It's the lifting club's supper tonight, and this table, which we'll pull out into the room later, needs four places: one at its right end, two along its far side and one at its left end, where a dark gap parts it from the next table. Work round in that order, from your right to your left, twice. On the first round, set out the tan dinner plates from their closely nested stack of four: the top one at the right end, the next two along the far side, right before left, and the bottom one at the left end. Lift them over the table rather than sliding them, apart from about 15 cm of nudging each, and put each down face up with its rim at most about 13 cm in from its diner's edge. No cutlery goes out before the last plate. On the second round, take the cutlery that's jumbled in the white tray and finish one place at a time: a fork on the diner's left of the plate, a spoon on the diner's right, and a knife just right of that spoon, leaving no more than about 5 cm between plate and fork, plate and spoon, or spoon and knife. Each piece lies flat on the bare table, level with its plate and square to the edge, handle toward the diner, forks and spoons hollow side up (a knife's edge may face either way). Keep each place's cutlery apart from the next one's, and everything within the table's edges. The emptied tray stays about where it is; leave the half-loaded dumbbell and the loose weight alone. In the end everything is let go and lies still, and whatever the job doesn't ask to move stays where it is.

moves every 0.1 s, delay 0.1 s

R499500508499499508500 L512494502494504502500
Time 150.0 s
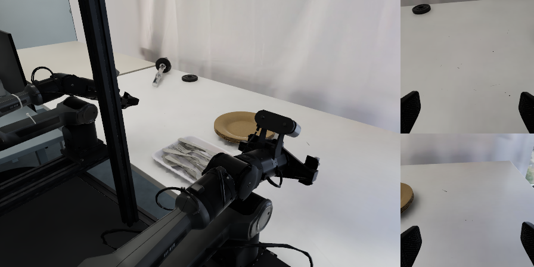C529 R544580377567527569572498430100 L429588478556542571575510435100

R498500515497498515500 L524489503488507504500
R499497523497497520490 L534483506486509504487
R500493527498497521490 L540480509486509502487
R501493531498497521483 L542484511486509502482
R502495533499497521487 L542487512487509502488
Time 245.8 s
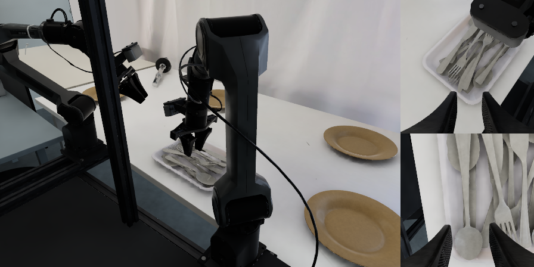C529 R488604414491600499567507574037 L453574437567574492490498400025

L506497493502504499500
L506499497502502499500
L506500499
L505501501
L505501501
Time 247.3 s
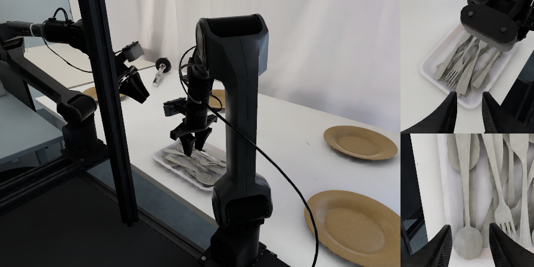C529 R488604413491600498567508574035 L454573435568573491486501401025

R496523498500500500495
R495521501501499500493
R495518502502499500493
R495517502
R496514502
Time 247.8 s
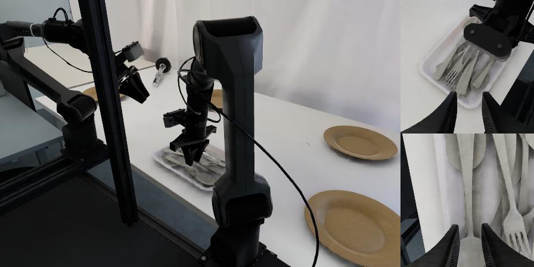C529 R487613412491600496567509574022 L454573435568573491486501401025

R496509502
R497508502
R497508501
R497509501
R497510501
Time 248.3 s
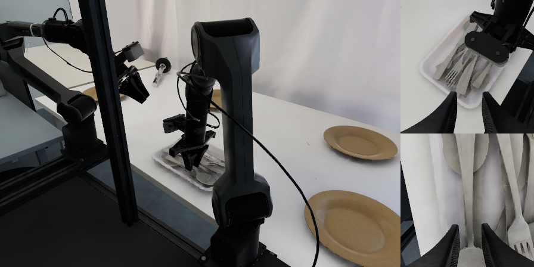C529 R487617412491600497567508574022 L454573435568573491486501401025

R497509502
R497506502
R497503502
R497501501
R498501501
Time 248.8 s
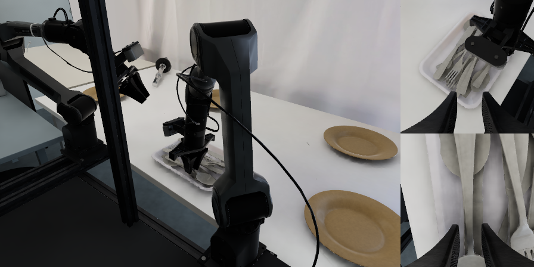C529 R486619412491600497567508574022 L454573435568573491486501401025

hold
hold
hold
hold
R500500500500500500479
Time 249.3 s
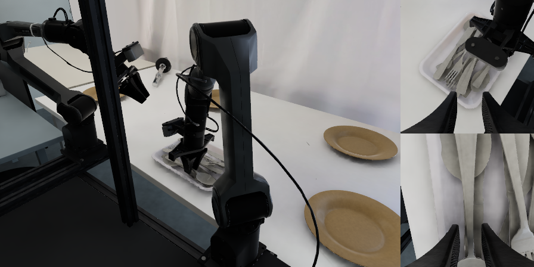C529 R486619412491600498567508574021 L454573435568573491486501401025

R500500500500500500479
R500500500500500500493
R500500500500500500495
R500500500500500500495
R500500500500500500495
R500493500
R500487500
R500479500
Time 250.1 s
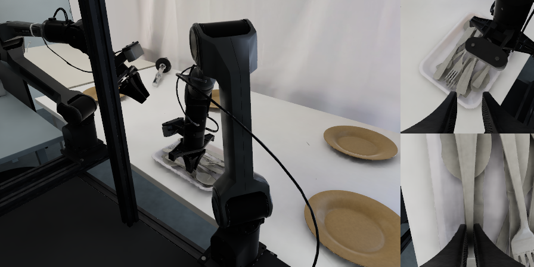C529 R486619412491600498567508574006 L454573435568573491486501401025

R500472501
R500462503
R501456503
R502466502
R503480501
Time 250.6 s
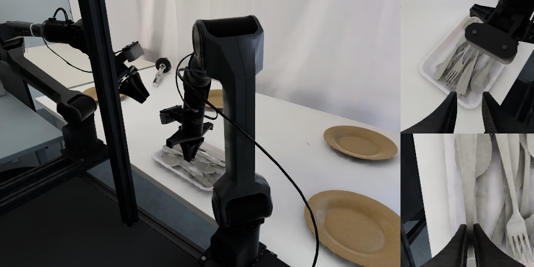C529 R484608412490599498566509575006 L454573435568573491486501401025

R504491501
R504493502
R504493503
R503494503
R502496502
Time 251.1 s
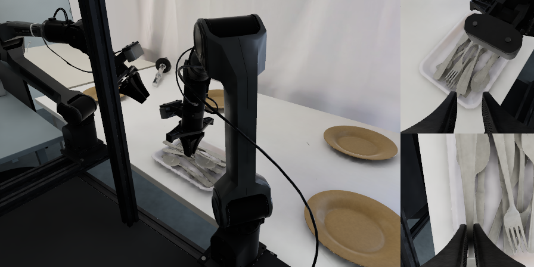C529 R485605412490600497566508574006 L454573435568573491486501401025

R501498501
hold
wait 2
R511500501499508500506
R522500501498517499500
R529500501498523499500
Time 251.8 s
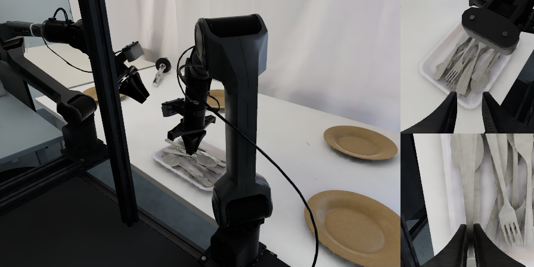C529 R487604413491600498570508571006 L454573435568573491486501401025

R531501499497524499500
R532503497497524499500
R533504496496524499500
R533504495496524499500
R532504495496524499500
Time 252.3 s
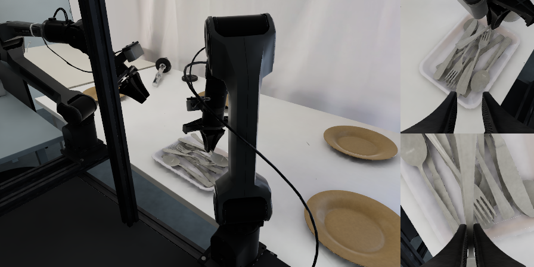C529 R501603415492600500590508543006 L454573435568573491486501401025

R532504494496524499500
R532504494496524499500
R532505494496524499500
R532505494496524499500
R532506493496524499500
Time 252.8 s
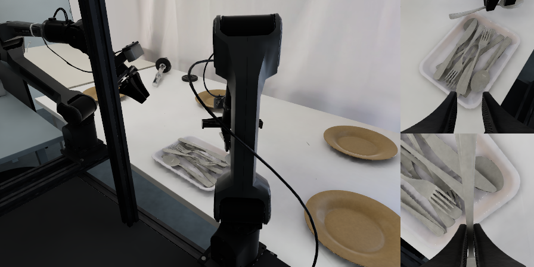C529 R515603415493600500599507509006 L454573435568573491486501401025

R532506494496524500500
R532507494496524500500
R532507495497524500500
R532506496497525499500
R532506496497525499500
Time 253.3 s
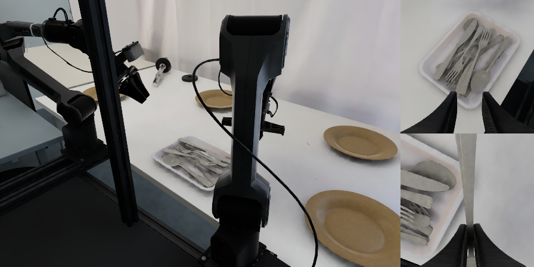C529 R528604413494600499596506473006 L454573435568573491486501401025

R532506496498524499500
R532506496498524500500
R533507496498524500500
R533507497498524499500
R533507496498524499500
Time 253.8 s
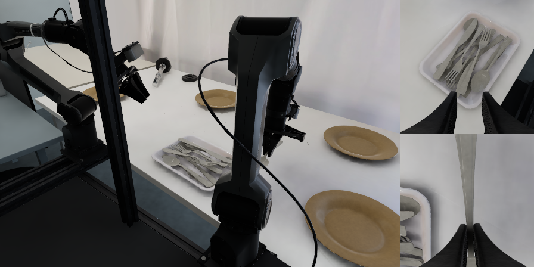C529 R542605411494600498581504441006 L454573435568573491486501401025

R533507495499524499500
R533507495499525500500
R533507494499525500500
R534507494499525499500
R533508494499524499500
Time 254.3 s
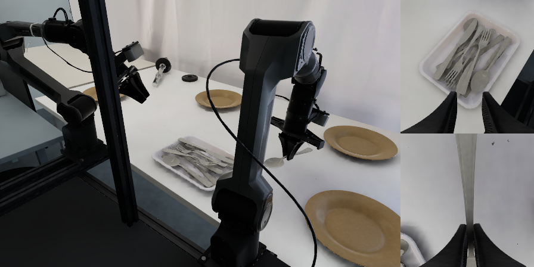C529 R556606408494600498555502416006 L454573435568573491486501401025

R533508494499524499500
R534508494499524499500
R534508493499524499500
R534509492499524499500
R533510492499524499500
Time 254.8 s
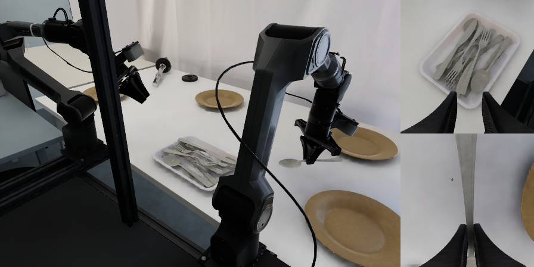C529 R569608405495600499523500403006 L454573435568573491486501401025

R533510491500525499500
R533510491500525499500
R534510490500525499500
R534511490500524499500
R533512489500524499500
